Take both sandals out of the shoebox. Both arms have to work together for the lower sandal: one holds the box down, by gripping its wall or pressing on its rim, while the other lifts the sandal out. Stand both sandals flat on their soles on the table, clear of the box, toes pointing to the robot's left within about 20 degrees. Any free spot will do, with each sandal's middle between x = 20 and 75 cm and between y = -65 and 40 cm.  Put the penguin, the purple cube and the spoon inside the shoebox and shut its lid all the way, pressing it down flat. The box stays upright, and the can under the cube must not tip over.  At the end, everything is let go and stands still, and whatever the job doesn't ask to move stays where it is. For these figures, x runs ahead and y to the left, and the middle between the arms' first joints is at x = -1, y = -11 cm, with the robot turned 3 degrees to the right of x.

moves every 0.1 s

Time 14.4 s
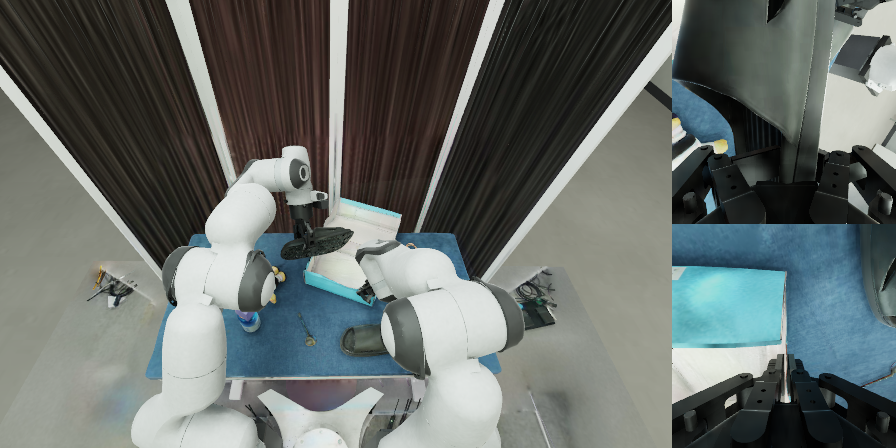C550 R527762390453587517465500406003e549622304 L478719404510578438553444437001e445638333

L463498477499478522500
L464503478499477522500
L463503478499477522500
L463502478499478522500
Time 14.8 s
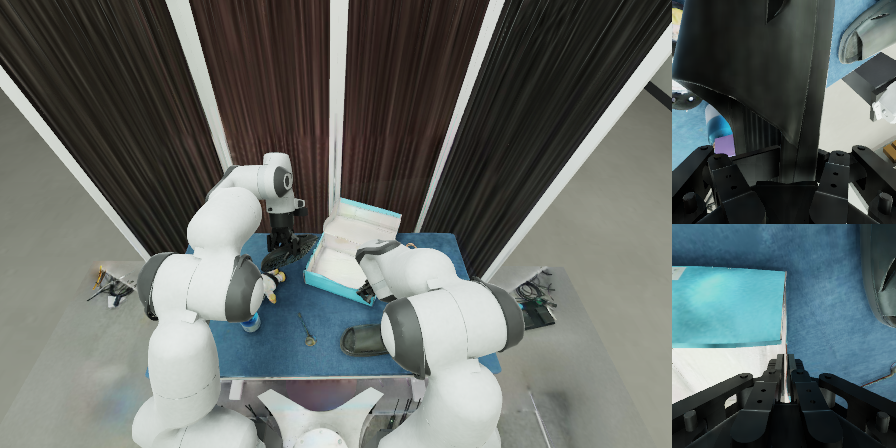C550 R527762390453587517465500406003e549622304 L461719394505578438587466464001e442630324

L463503478499478522500
L464504477499477522500
L463505478499477522500
R501500500500500500527 L462505478500476521500
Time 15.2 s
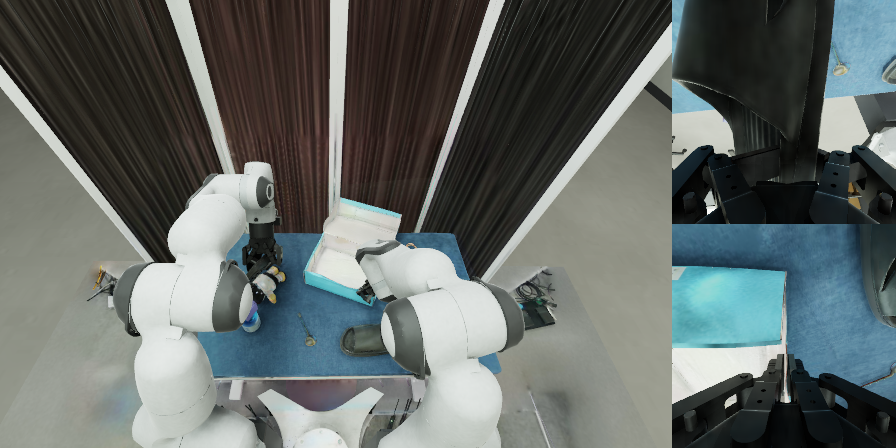C550 R527762390453587517465500406004e549622304 L446720384502578437600497500001e438624316

R501500500500500500527 L463505478502476519500
R500500500500500500525 L463506478503475518500
R500500499500500500517 L463506478503475519500
R500486499500500500509 L463509479503475519500
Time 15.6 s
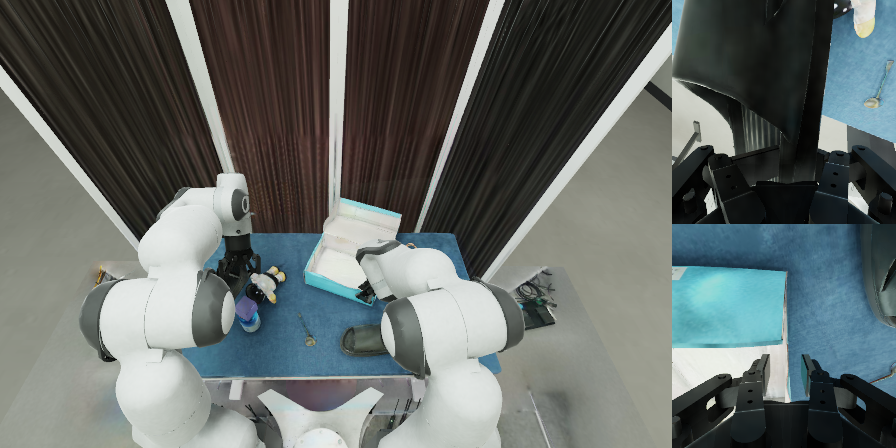C550 R527762390453587517465500406029e550621303 L430723375504580440589524538001e434619306

R500473499 L463510478503475519500
R492458494498504498500 L462512477503475519500
R484456488496507496500 L462514478502475519500
R468478479493512492513 L463519479502475519500
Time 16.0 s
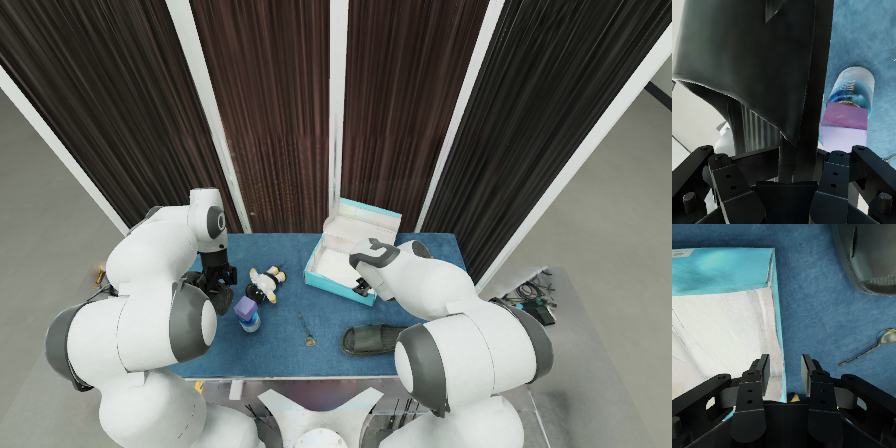C550 R522746388458589517458497409031e552616291 L414728365505582444557544569001e429616298

R473497482494512493513 L479513488502487511500
R473510481494512492510 L478514488502487511500
R479503488495512494500 L487507494501489509500
R472502485494512493500 L474522486502486511500
